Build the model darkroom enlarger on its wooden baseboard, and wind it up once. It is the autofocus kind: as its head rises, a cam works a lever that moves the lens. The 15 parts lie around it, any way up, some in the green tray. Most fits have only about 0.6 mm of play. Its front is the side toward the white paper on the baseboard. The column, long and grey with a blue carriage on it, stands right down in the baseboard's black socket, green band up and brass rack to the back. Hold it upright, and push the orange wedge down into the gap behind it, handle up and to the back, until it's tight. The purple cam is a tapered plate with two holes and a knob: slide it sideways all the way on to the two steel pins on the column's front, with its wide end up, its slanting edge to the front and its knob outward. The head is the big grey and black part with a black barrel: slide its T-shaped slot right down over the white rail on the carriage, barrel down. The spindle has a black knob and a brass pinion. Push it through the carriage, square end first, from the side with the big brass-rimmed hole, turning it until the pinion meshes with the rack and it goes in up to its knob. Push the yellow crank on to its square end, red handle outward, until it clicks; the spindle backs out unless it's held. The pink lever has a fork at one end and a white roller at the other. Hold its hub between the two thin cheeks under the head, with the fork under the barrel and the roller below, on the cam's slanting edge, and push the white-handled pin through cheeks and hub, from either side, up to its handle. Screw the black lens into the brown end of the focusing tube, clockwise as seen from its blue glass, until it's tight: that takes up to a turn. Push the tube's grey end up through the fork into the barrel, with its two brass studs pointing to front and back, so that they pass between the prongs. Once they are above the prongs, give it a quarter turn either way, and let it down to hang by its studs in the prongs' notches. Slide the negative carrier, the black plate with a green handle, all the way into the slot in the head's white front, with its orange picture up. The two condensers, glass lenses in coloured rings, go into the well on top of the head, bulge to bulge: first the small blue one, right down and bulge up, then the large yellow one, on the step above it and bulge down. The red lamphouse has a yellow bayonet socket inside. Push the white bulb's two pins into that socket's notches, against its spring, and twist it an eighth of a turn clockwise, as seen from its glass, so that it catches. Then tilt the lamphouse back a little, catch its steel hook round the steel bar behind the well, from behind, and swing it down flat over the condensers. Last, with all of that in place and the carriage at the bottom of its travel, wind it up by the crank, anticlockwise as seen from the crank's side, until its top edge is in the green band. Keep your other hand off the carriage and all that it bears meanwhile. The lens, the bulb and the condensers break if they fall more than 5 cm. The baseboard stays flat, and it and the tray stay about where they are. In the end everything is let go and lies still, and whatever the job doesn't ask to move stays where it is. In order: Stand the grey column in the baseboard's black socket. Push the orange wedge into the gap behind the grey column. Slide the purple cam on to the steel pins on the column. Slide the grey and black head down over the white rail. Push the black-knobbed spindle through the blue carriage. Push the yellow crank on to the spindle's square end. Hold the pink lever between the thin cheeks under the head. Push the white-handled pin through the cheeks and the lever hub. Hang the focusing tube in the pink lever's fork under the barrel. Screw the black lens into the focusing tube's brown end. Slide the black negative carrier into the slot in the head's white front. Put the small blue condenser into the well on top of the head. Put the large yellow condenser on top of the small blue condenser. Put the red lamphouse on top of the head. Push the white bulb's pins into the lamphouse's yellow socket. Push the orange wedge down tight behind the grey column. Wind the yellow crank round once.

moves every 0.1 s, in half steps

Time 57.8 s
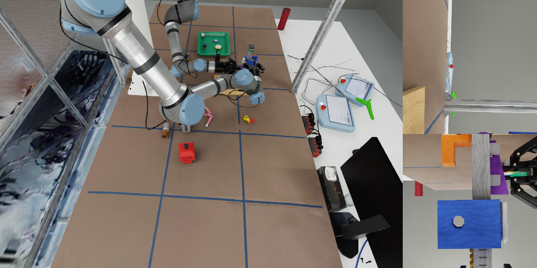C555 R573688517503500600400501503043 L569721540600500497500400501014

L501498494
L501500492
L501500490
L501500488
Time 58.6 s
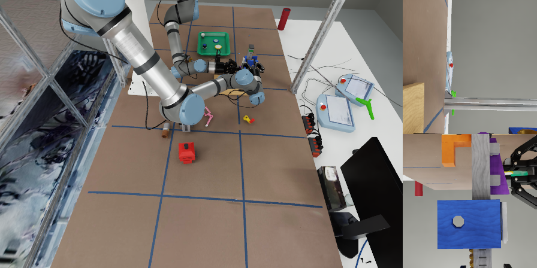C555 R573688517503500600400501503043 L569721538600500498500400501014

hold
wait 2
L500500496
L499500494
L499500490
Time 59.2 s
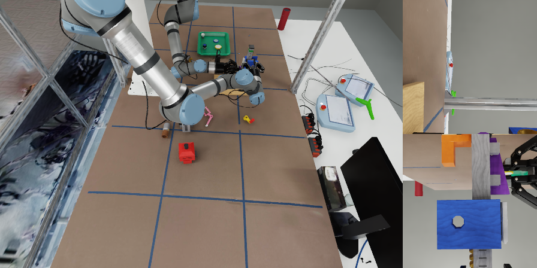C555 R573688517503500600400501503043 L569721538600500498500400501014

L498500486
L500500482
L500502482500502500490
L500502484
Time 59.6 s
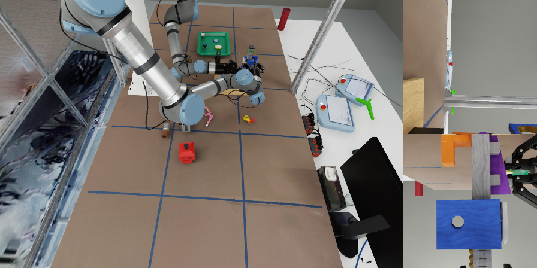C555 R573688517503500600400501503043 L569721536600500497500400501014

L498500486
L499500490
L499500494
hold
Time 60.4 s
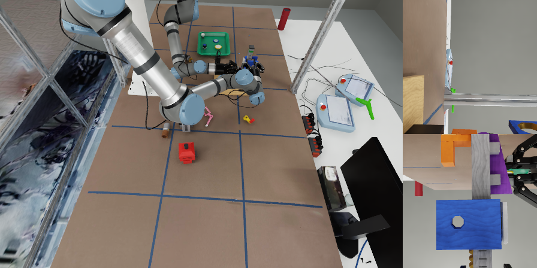C555 R573688517503500600400501503043 L569721535600500497500400501014

L500500498500500500518
L498502500500500500518
L498502502500500500509
hold
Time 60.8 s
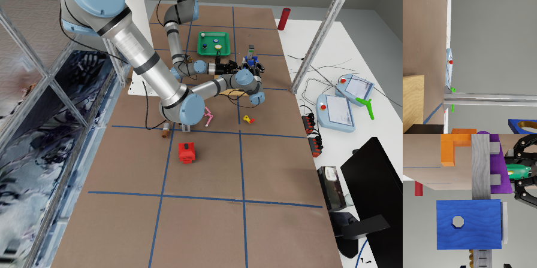C555 R573688517503500600400501503043 L569721534600500497500400501032

hold
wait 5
L494498501
L486498502
L466498502
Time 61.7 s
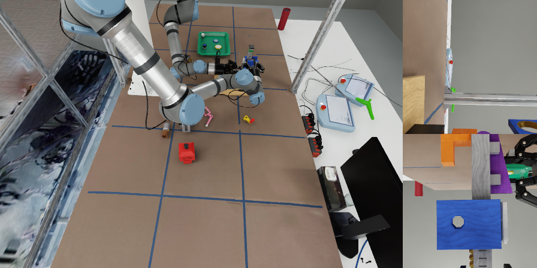C555 R573688517503500600400501503043 L568721535600500497500400501032

L450500503
L436500503
L426500502
L434500503
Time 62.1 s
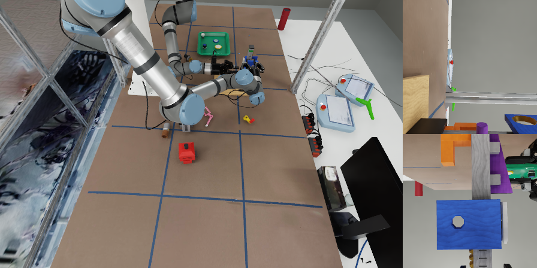C555 R573688517503500600400501503043 L561721535600500497500400501032

L444498502
L462498502
L476498501
L488500499
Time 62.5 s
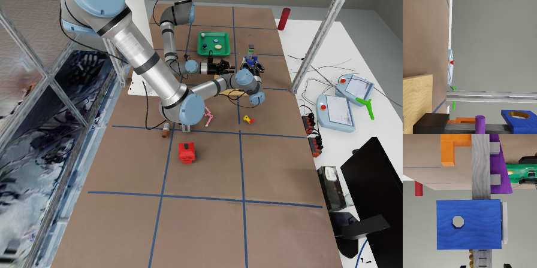C555 R573688517503500600400501503043 L556721535600500497500400501032

L494500499
hold
hold
hold
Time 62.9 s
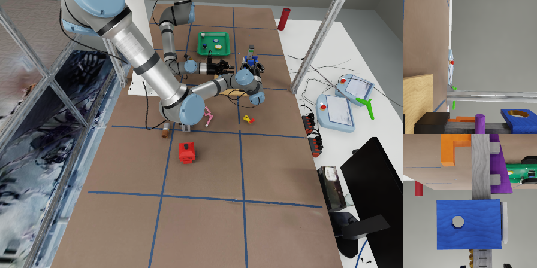C555 R573688517503500600400501503043 L555721535600500497500400501032

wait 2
R491504495498500498509
R483508490494500499509
R455518473484498500514
R431532455474498499514
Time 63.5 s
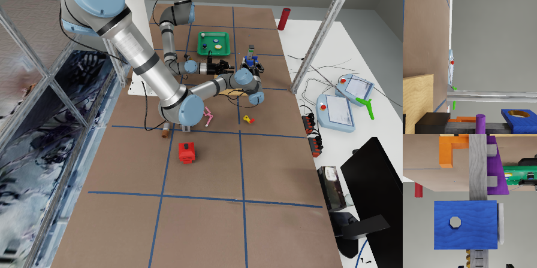C555 R571689516503503600400502502050 L555721535600500497500400501032

R392546431460498500514
R364558412448498500510
R338566395438496501512
R320572383432496499510
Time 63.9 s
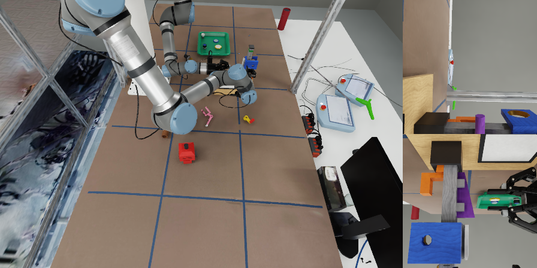C555 R557695506502522597400502502061 L555721535600500497500400501032

R309572374428496500512
R304572366428494500509
R302570362426494500512
R302568360426494502509
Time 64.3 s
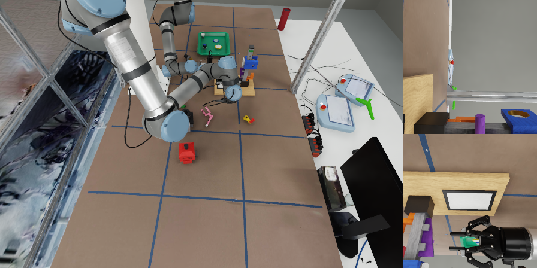C555 R535704491501550586400503499070 L555721535600500497500400501032

R304566358426494502508
R303566356428496502506
R305562354428496500500
R307560354428496500500
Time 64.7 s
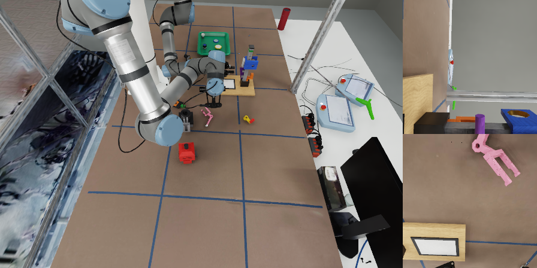C555 R512712475500574567400502497077 L555721535600500497500400501032

R309558354428494500500
R313554353428494500500
R333546365434494501500
R350540377442494500500
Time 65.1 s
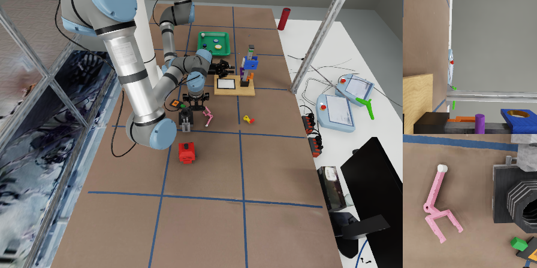C555 R490719458499590543400501495077 L555721535600500497500400501032

R385528404454496501500
R414520427466496500500
R445512454478498500500
R467508471488498499500
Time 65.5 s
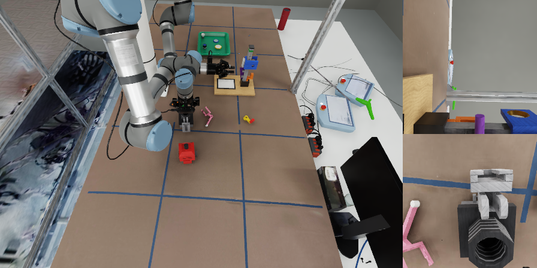C555 R478722448498596528400500494077 L555721535600500497500400501032

R482504486494500501500
R491502493
R494502497
R496502496
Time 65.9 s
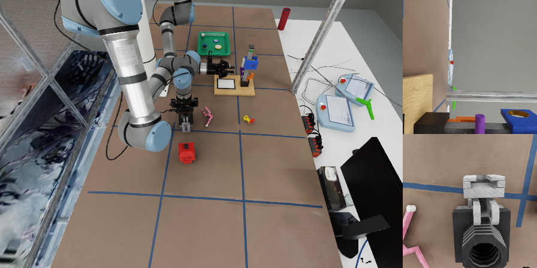C555 R477722447498596527400500493077 L555721535600500497500400501032

hold
hold
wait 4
R502506496
R501512490
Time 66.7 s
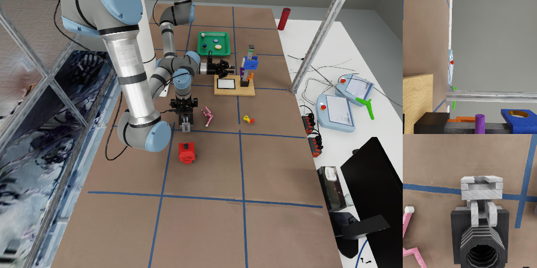C555 R477723447498596527400500494077 L555721535600500497500400501032

R500518484
R502524480
R500524484
R501522490
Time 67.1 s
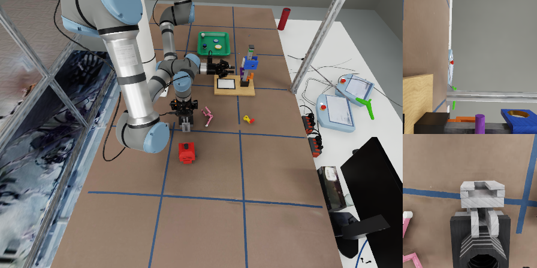C555 R477725445498596527400500494077 L555721535600500497500400501032

R502526498
R500532504
R501538508
R499544510
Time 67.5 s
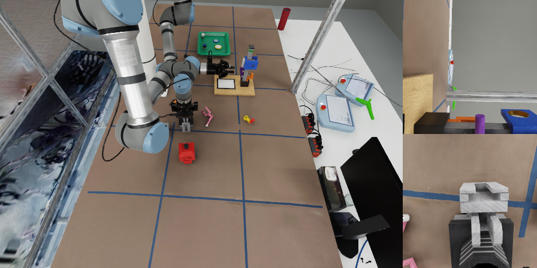C555 R477729445498596527400500494077 L555721535600500497500400501032

R499546510
R499546512
R499538510
R499532510
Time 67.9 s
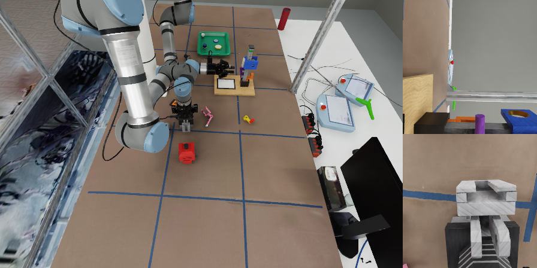C555 R477734446498596527400500494077 L555721535600500497500400501032

R501522506
R500514504
R500508502
R500504502
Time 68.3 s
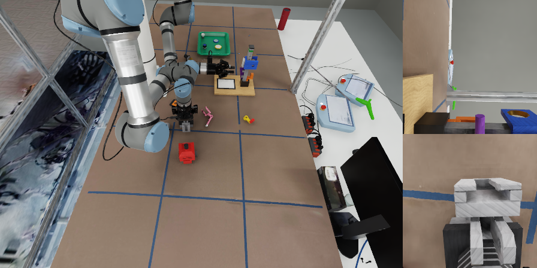C555 R476736447498596527400500494077 L555721535600500497500400501032

hold
hold
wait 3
R500498500500500500460
R500500500500500500460
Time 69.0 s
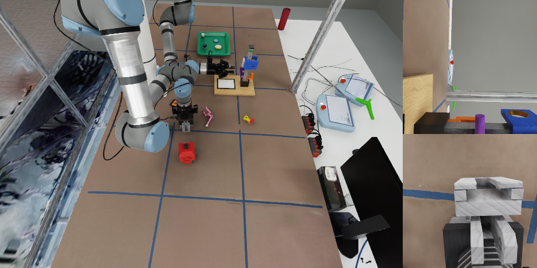C555 R477736447498596527400500494077 L555721535600500497500400501032

R500500498500500500460
R500500500
R500500500500500500460
R500500500500500500460
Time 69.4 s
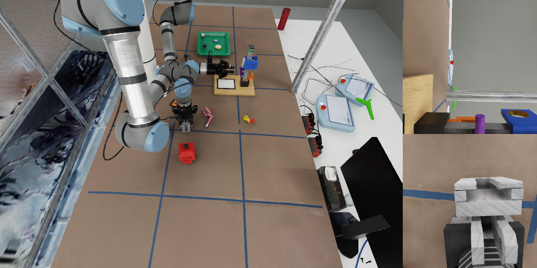C555 R477736447498596527400500494055 L555721535600500497500400501032

R500500500500500500460
R500500500500500500460
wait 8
R500484500 L500496500494500501500
R500470498 L498490498488502501500
R506444503502500498490 L494476497468504505500
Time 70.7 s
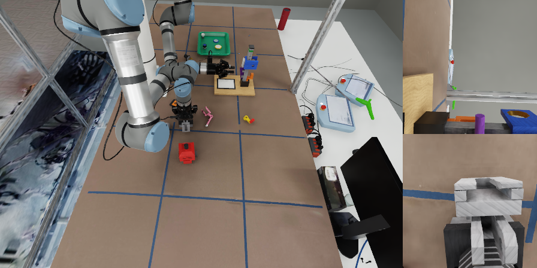C555 R476735447498596526400500494055 L555720535600500496500400503032

R513424509506502497490 L489462495453508509500
R529414523515504492490 L485442492427512514505
R544410537525508489490 L481426488405516518505
R569396557540512482490 L478412486388518522506
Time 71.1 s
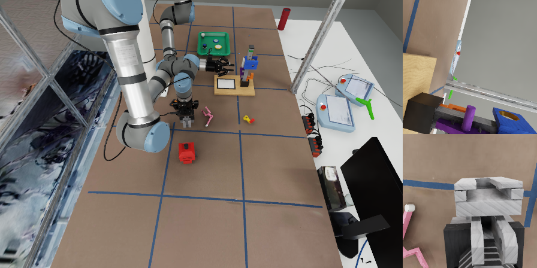C555 R479725449501595532400503495055 L554715534600503491506405529034

R590382573552516476490 L476404484376520525506
R608366583561518473490 L474396485370522528500
R618352590567520471490 L472394485368522530500
R623342593571522468490 L472392485367524533500
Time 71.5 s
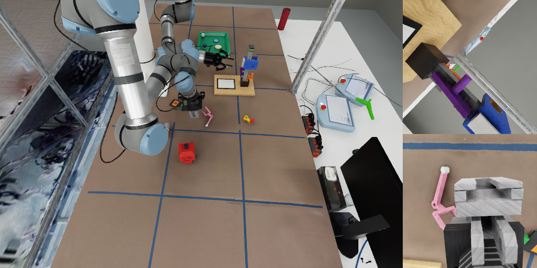C555 R491711459514584552401513505055 L550703532598507480520434572038

R625336593573522468490 L472390485367524534500
R627330593575522468490 L472388483367526538505
R627328591575522468490 L472388483368528540505
R626324587575522468490 L472386483370530542507
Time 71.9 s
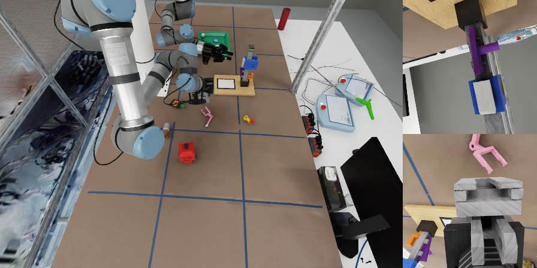C555 R507691470530562573405523519055 L547691529594506465535485592040

R626322583575522468490 L472386483370532544507
R623320579577524468490 L470386483372534548500
R623318577577524468490 L470384483375536550500
R620318571577524468490 L470384481377538554500
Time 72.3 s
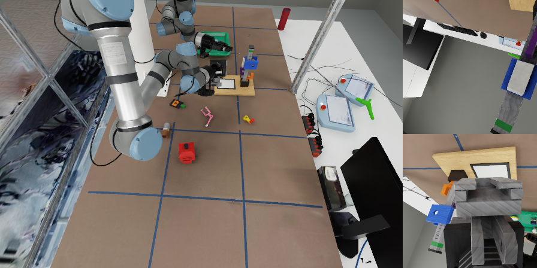C555 R522670481544532584411527536055 L544677527587501451545541580045

R618320568575522468490 L470382481377540556500
R607336559567520471490 L468382481379544557500
R596352550561518473490 L468380483382548559500
R575386538548514479490 L468380483386552559500
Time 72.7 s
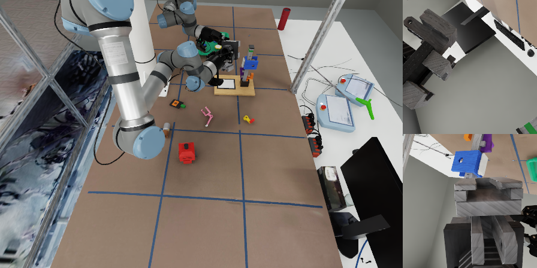C555 R535651488553501585418525551055 L540664525578492437540583539045

R557412528536512484490 L468382483390554560500
R536444516523508489490 L470392485401552555500
R521466510513504495490 L472402487415548549500
R511482505508502497490 L479424490434538539500
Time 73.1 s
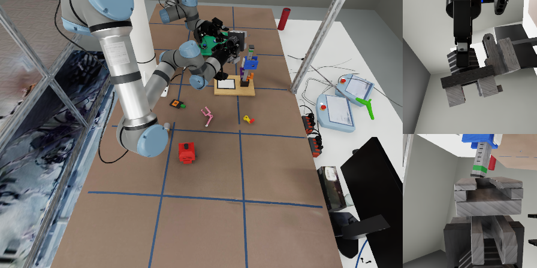C555 R540643491556489582421523557055 L536651522566480428522597494045

R504492504 L485440494451530529500
R502496502 L492460497470520519500
L496476498481512510500
L498486500490506505500
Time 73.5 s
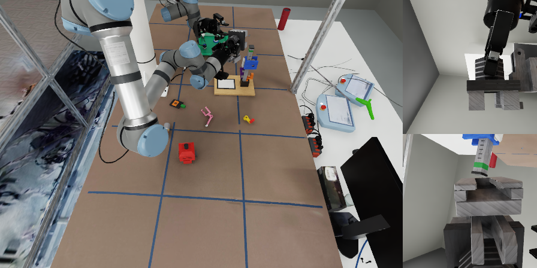C555 R541642491556487582421522558055 L535646522561475425511597477045

L498492500494504503500
L500494502
L500496502
L500496502
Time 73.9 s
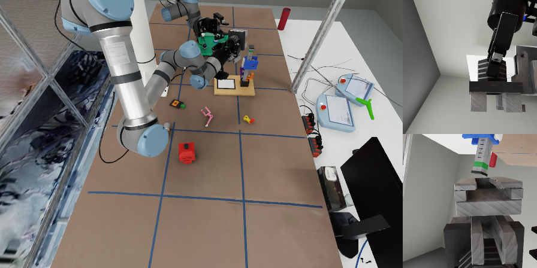C555 R541642491556487582421522558055 L535645522560474425510596475045

hold
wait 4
L501498490
L502496480
L503488455
